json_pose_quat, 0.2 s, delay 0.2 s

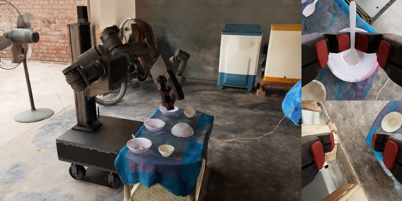R 585 -280 339, 53 -48 -70, -54 44 -72, 106. L 351 286 70, -31 -31 -90, -67 74 -3, 2. Camera 941 -1677 878, -32 88 -34, 94 34 0
{"right": {"position": [0.585, -0.280, 0.339], "rotation": [0.152, -0.389, 0.835, -0.357], "gripper": 0.106}, "left": {"position": [0.351, 0.286, 0.070], "rotation": [0.205, 0.348, -0.910, 0.094], "gripper": 0.002}}

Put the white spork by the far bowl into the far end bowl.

{"right": {"position": [0.586, -0.283, 0.340], "rotation": [0.152, -0.385, 0.837, -0.359]}, "left": {"position": [0.351, 0.288, 0.054], "rotation": [0.204, 0.351, -0.909, 0.093], "gripper": 0.000}}
